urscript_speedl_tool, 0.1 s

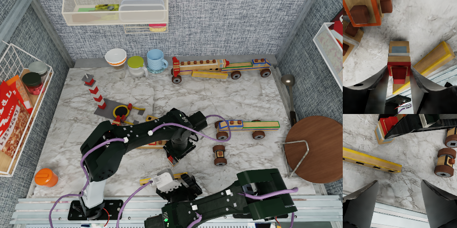R 29 780 200, -3 46 89, 82 -50 29, 69. L -10 806 299, 2 100 0, 64 -1 -77, 31. Camera 859, -2 84 54, 100 2 0

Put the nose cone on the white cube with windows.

speedl(in_tool([0.000, 0.000, 0.000, 0.00, 0.00, 0.00]), a=5) # right
rq_move(44) # right
speedl(in_tool([0.000, 0.000, 0.000, 0.04, 0.00, 0.00]), a=5) # left
rq_move(106) # left
